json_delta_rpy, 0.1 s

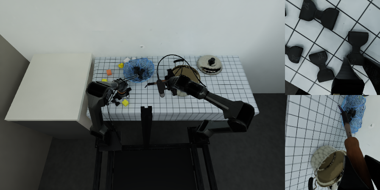R 256 -97 279, 56 17 -81, 78 21 59, 30. L 306 202 14, 17 12 -98, 52 -85 -1, 32. Camera -197 43 1008, 46 1 -89, -3 -100 -2

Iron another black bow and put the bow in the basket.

{"right": {"grip": 0.00}, "left": {"position": {"x": 0.2, "y": -0.7, "z": 9.2}, "rotation": {"roll": -0.5, "pitch": 0.0, "yaw": -1.5}, "grip": 0.00}}
